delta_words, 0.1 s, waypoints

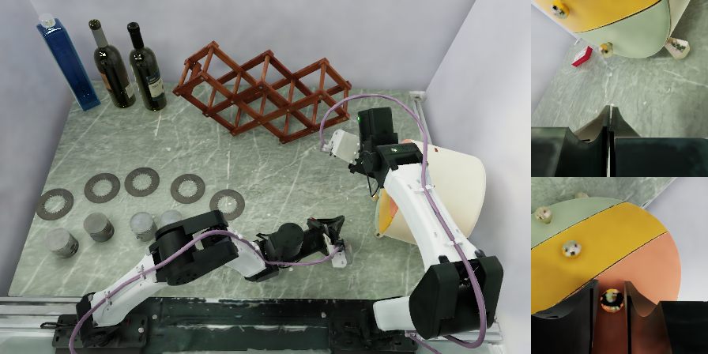R 322 737 486, 29 79 54, 32 -62 72, 20. L 228 872 408, 90 0 43, 31 69 -66, 0. Camera 944, 4 85 52, 100 -4 0

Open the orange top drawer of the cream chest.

R right 0 close 20 L right 72 down 16 away 24 tipleft 1
